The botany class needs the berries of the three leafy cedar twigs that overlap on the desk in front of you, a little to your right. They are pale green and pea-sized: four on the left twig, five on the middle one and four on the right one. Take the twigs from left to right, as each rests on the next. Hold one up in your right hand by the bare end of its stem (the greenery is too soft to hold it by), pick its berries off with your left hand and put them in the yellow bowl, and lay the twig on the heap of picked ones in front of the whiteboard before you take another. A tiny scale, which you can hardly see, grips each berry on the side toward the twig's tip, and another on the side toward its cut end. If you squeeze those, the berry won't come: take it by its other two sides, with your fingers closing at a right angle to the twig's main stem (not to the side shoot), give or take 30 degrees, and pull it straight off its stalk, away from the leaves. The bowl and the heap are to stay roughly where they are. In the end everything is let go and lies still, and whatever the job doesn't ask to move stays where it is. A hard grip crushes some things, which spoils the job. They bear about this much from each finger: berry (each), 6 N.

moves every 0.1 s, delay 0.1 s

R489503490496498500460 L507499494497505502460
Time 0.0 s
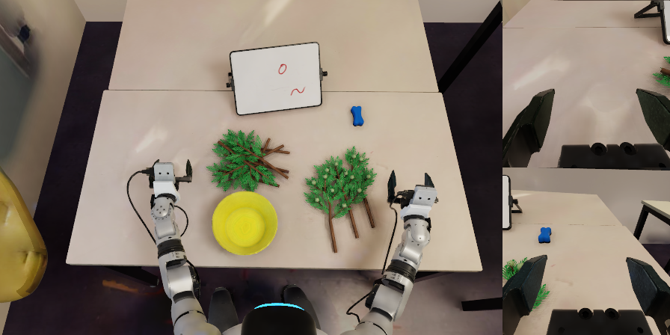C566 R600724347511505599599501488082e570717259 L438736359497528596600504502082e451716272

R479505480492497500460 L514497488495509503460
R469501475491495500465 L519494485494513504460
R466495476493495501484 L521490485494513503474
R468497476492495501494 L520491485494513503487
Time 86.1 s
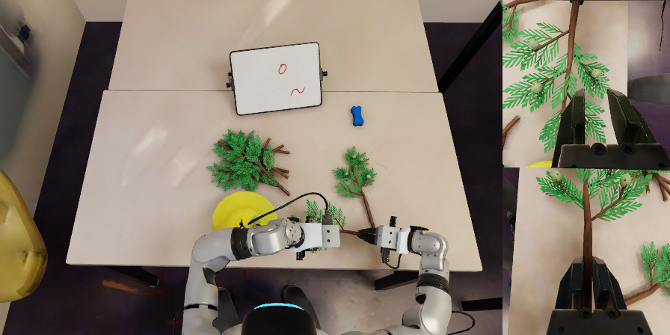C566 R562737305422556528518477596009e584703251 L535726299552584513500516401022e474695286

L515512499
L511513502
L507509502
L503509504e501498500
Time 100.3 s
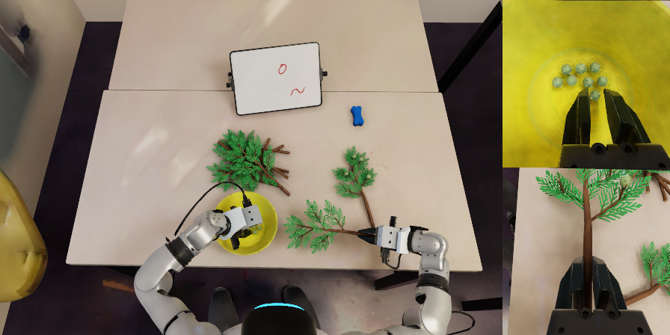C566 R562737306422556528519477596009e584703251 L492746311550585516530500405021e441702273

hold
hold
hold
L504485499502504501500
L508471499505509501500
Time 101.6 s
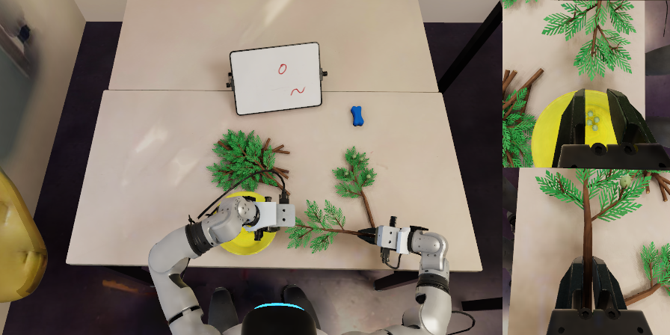C566 R562737306422556528519477596009e584703251 L515719309554584511497515401022e454688283

L521500509501497501500
L528500509501497501500
L538500508
L521500510502497501500
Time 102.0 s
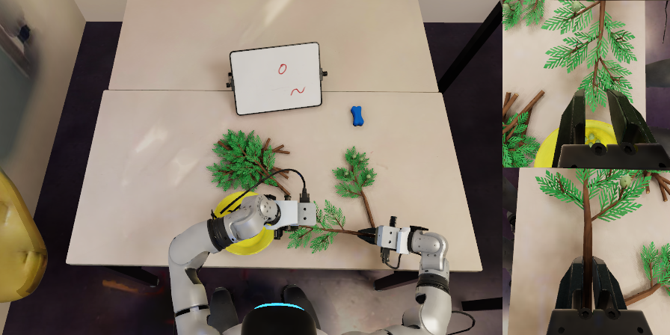C566 R562737306422556528519477596009e584703251 L526719309554584511497515401022e465687286

L521500511502497501500
L528499511502498501500
L537499510
L522500510501497501500
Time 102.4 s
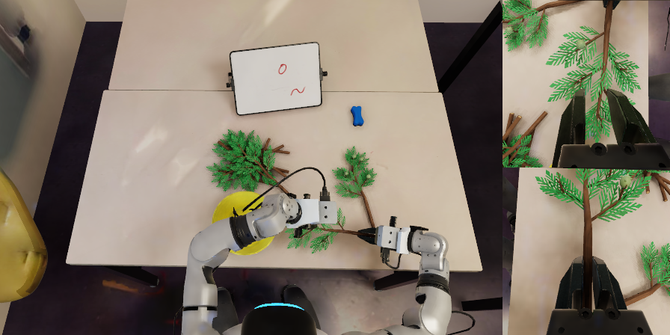C566 R562737306422556528519477596009e584703251 L537719310554584512497515401022e475686286

L516505511501497501500
L516508511
L519508509
L514507511502498501500
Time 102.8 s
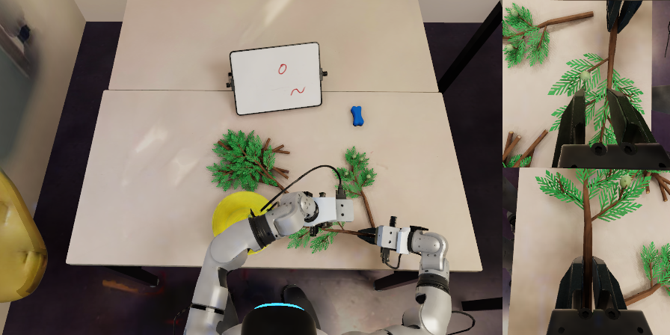C566 R562737306422556528519477596009e584703251 L544721312554584511499514401022e484686285

L508505510503498501500
L503507509503499501500
L501507507
L500509506
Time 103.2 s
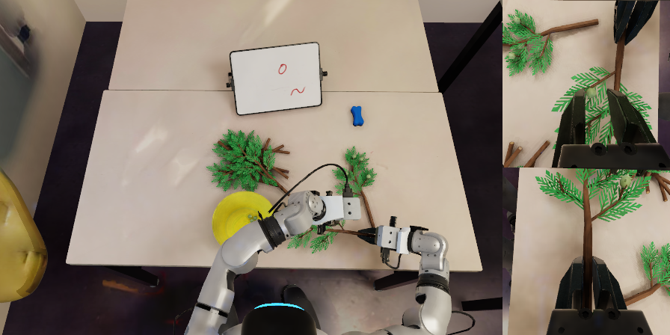C566 R562737306422556528519477596009e584703251 L548723313554583513500516401022e489686283

L499510505
L499511505
L499510505
L499509505
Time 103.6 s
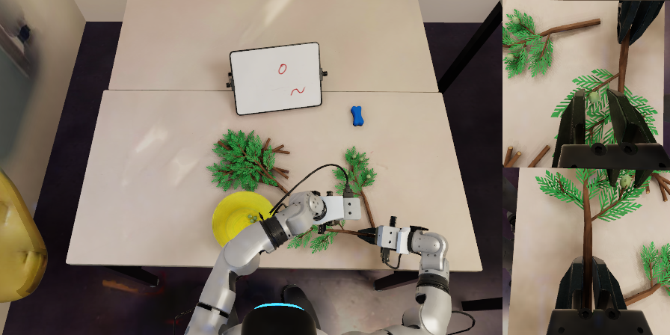C566 R562737306422556528519477596009e584703251 L549725314554583513500515401022e490687283

L498506504
L498504503
L497503503
L497503503
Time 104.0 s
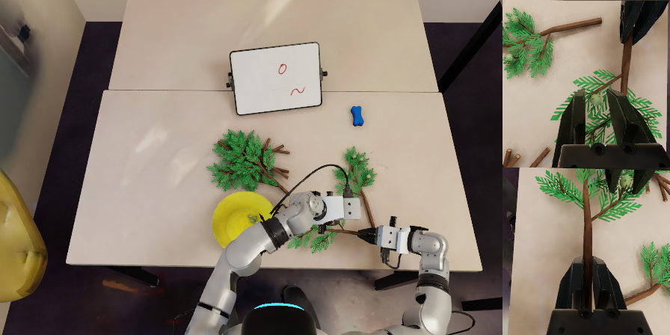C566 R562737306422556528519477596009e584703251 L549726315554583513500516401022e490688283

L497503502
L497503502
L498502501
L499501502
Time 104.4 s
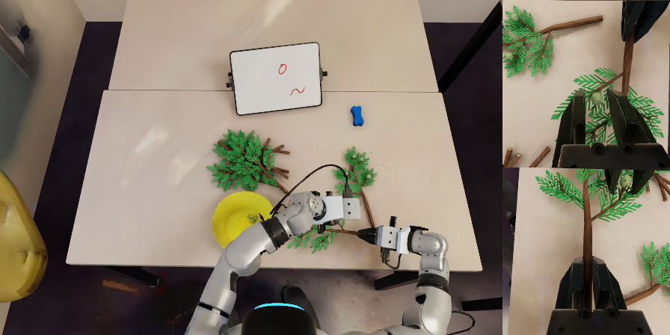C566 R562737306422556528519477596009e584703251 L549727315553583514500516401022e490688283

hold
hold
hold
hold
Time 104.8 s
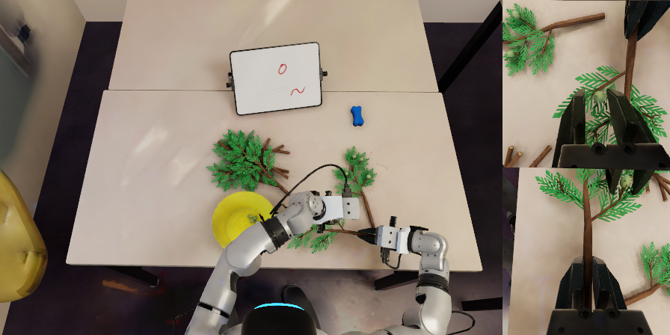C566 R562737306422556528519477596009e584703251 L548727315553584514500517401022e491688283

L500500500500500500488
L499500500500500500488
L499500499500500500493
hold
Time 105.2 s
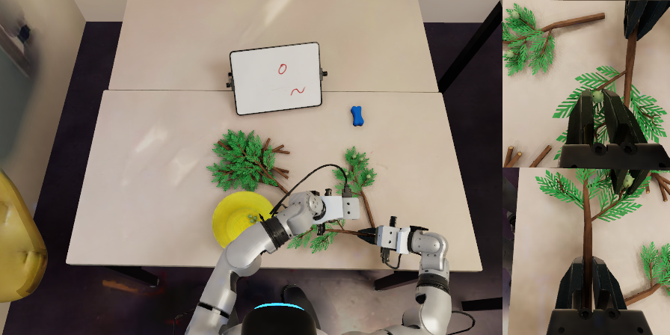C566 R562737306422556528519477596009e584703251 L548727315553584514500517401011e490688283

L497489496
L495477493499499500500
L482478493497496499500
L471487492495495499500
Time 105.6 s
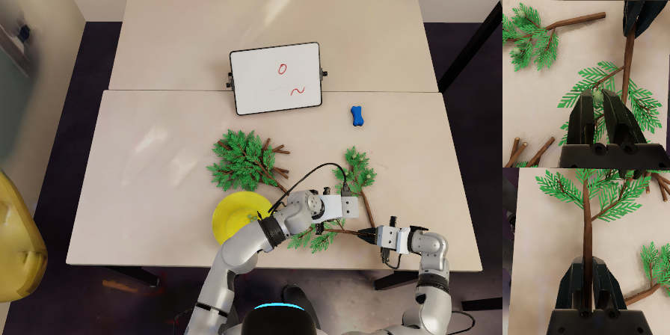C566 R562737306422556528519477596009e584703251 L545722315552584516502517402011e486686284

L467493493495494498500
L468496490495495498500
L467497491495495498500
L464498493495495498500
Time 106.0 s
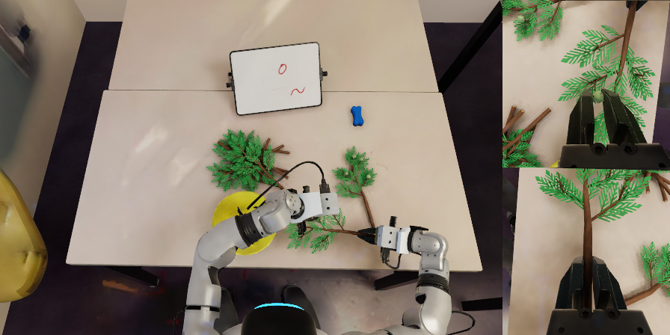C566 R562737306422556528519477596009e584702251 L531721315550585516511512401011e473687286

Re502494501 L464497493495494498500
Re502494501 L465497493495494497500
L464497494495494497500
R497500505497504502492 L464498495496495497500
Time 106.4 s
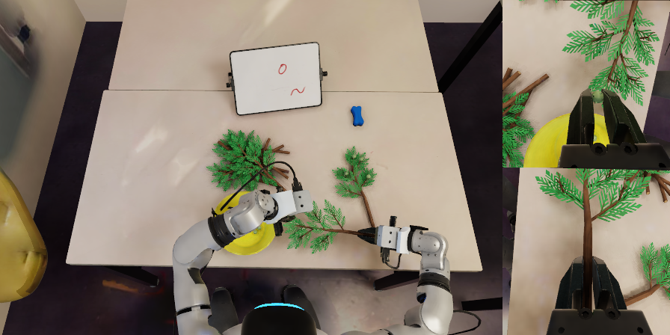C566 R561737305422556528518477596009e584701252 L516721314549585517521507402011e461689285

R494498512496508503492 L464499495496495497500
R491497515495509504492 L467499494496495497500
R487496520494511505492 L470508495496496497500
R484495525492514506492 L473516497497497497500
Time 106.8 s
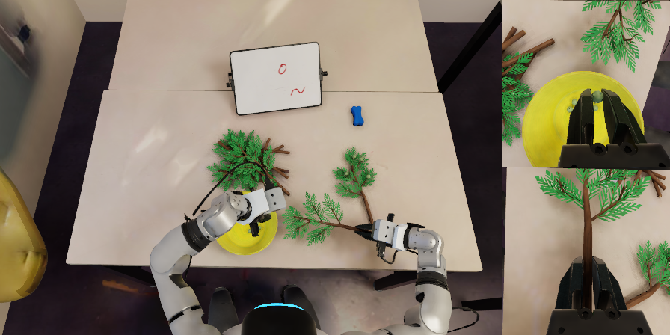C566 R559736311423554534529483594009e584701253 L502722314549586517529502404011e450690281

R485497521492511505492 L481515498498498498500
R482498522492512506492 L487519500
R478498526492514506492 L490525501
R479497522493512505492 L491523502
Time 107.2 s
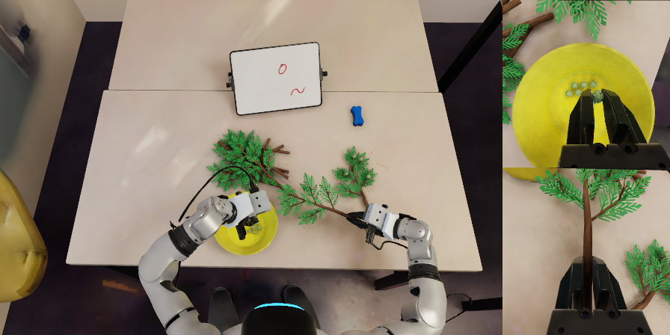C566 R553735320425551541545494589009e582701256 L496731313549586514531498405011e445694278

R477499521494511504492 L493519503
R473500523496511504492 L493520504
R467500526496511504492 L492523504
R477500517497507502492 L495515504
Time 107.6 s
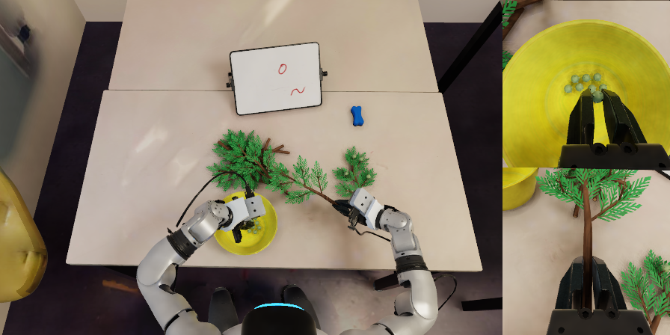C566 R544734329428549549557502582009e579702260 L493739314550586515530499405011e443698276

R477501514499506501492 L496513503
R472501516500506501492 L496514502
R462499520501506501492 L495517502
R473499515501504500492 L497511502
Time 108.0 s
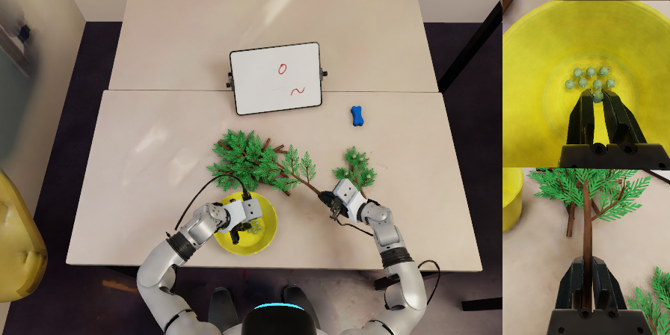C566 R535735336431548555564504577009e575704265 L492744314550586515530499405011e443700275

R475501514501504499492 L498505502
R471501517501505500492
R465502520501506500492
R478502515501505498492
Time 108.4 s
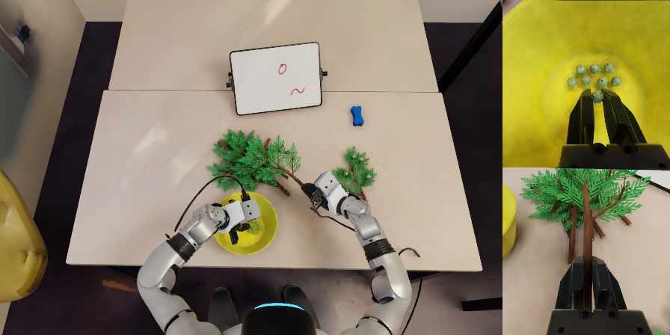C566 R526735341433546558567506574009e570706269 L491746315550585515530500405011e443701274

R483507513502504497492
R483509512502503497492
R479509512502501498492
R486507512503501498492
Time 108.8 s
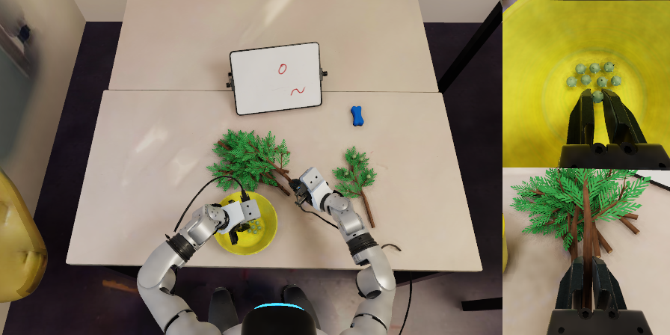C566 R518739346436546561572507569009e562708273 L491746315550585515530499405011e443701274

R491504509503500497492
R493504506503500497492
R493503505503499497492
R492503504503498498492
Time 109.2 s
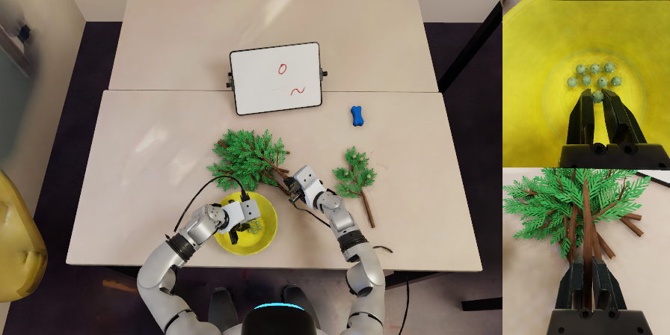C566 R516742348438546563573507568009e557709275 L491746315550585515530499405011e443701274

R493503504503498498492
R493503504503498498492
R492502504503498497492
R493501504503497497492
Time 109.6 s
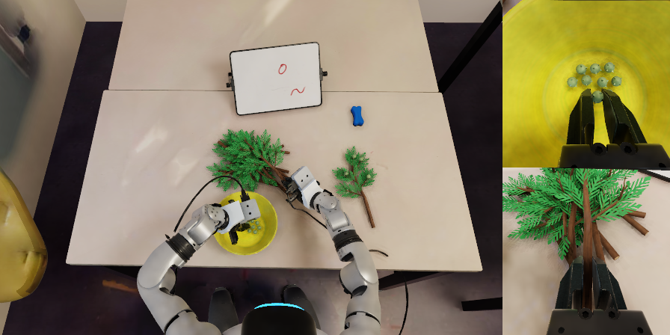C566 R515745349438546564574507567009e554709276 L491746315550585515530499405011e443701274

R494499503503497497492
R496497502503497497492
R496495501503497497492
R495495501503497497492
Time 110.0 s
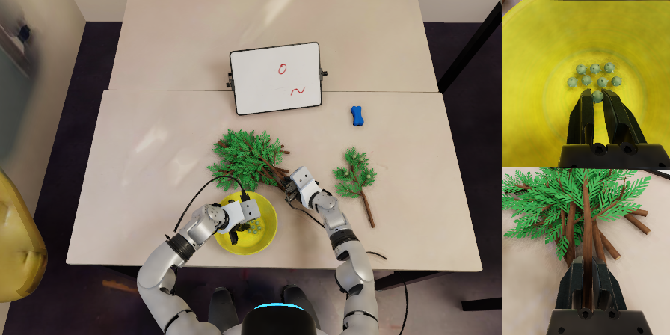C566 R514746350438546564574507567009e552709276 L491746315550585515530499405011e443701274

R495494501503497497492
R495494501503497497492
R495495501502498498492
R497497501
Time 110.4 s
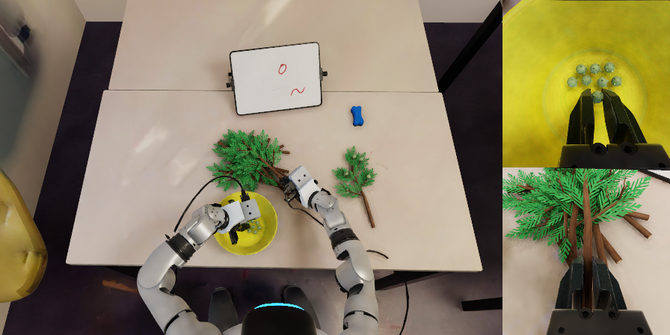C566 R513745350438546563572504569009e552709277 L491746315550585515530499405011e443701274

hold
hold
hold
hold
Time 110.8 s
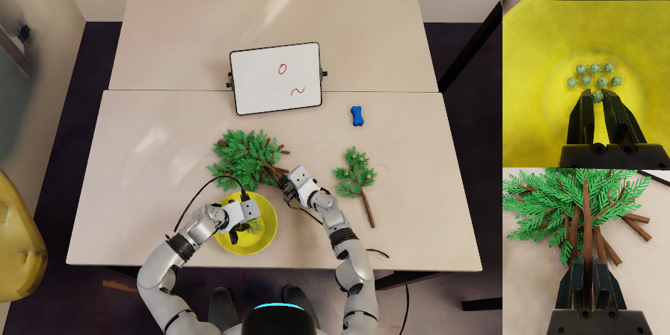C566 R513745350438546563572503569009e552708277 L491746315550585515530499405011e443701274

R500500500500500500525 L500500500500500500512
R500500500500500500525 L501500500500500500512
R500500500500500500518 L501500500500500500507
hold
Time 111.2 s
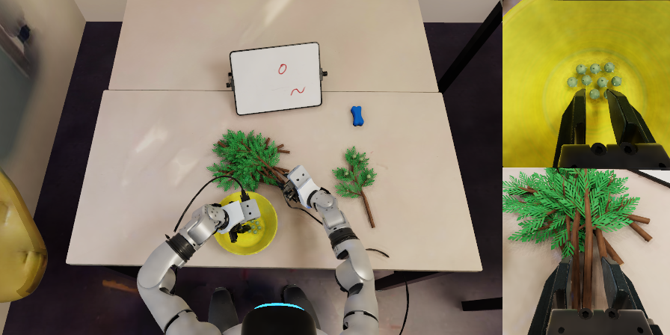C566 R513745350438546563572503569032e552708277 L491746315550585515530499405022e443701274

hold
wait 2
L496485498
L492471497
L495474497
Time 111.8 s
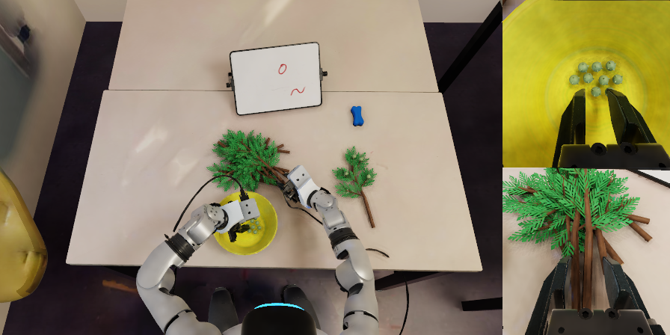C566 R513745350438546563572503569032e553708277 L489742315549586517532500405022e442699274

R505487496 L495466495
R509473492 L490454495
R516469486499502501500 L490455495
R518472482498503503500 L494468494
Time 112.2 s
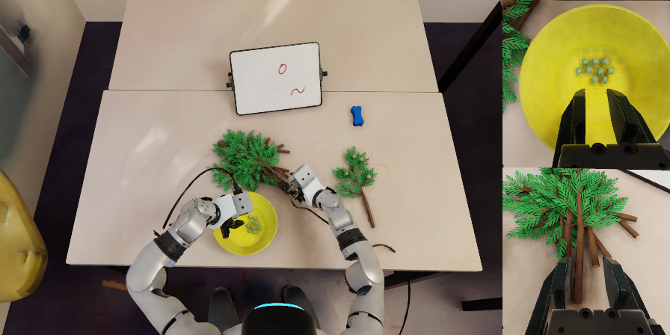C566 R518739348440548564574501568032e560707274 L486728315549585517531501405022e439692273

R521477482498505503500 L496479495
R524483484499506502500 L497487497
R528490484499508502500 L499494499
R533493485499509502500 L500497499
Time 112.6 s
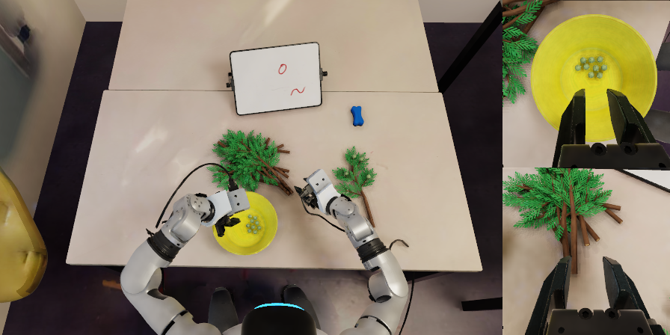C566 R529736341446551567579502561032e571706267 L485723313550585516531500405022e438688273

R534493486499510502500 L500497500
R534492487500510502500 L500498500
R535493487500510501500 L500498500
R536493487500510501500
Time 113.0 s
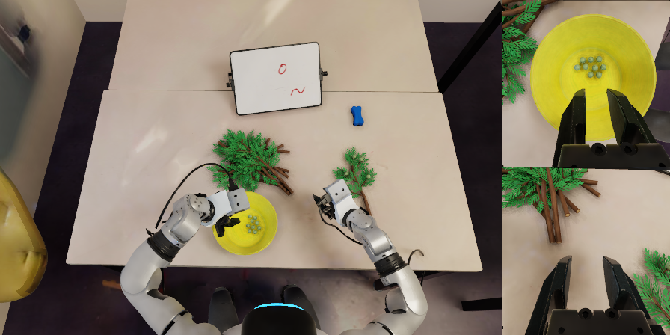C566 R542737335455554571586503551032e579705259 L485723313550585516531499405022e438688273

R536492487500510501500
R537493487500510501500
R537492488501510501500
R538492489501511501500
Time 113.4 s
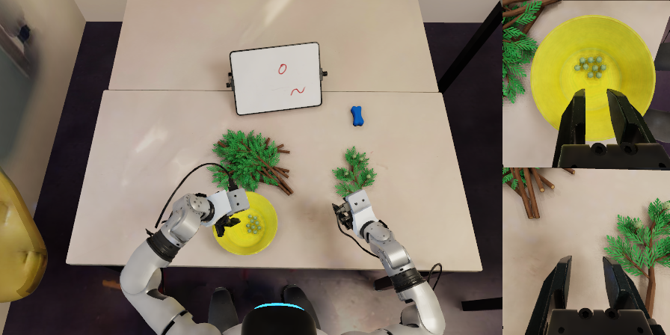C566 R555738328465557574591503541032e584703250 L485722313550585516531499405022e438688273

R538491489501511501500e509494477
R537492490501510501500e508494479
R534491492502509500500
R530490494502508500500
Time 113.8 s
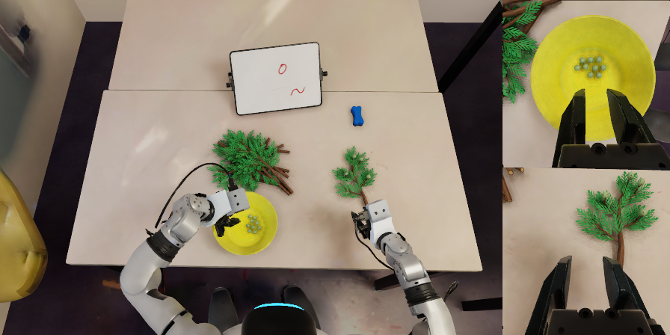C566 R568738323475559577596503529032e587700243 L485722313550585516531500405022e438688273

R524491495502507501500
R520492497502505500500
R514493499502504500500
R511497500502503500500
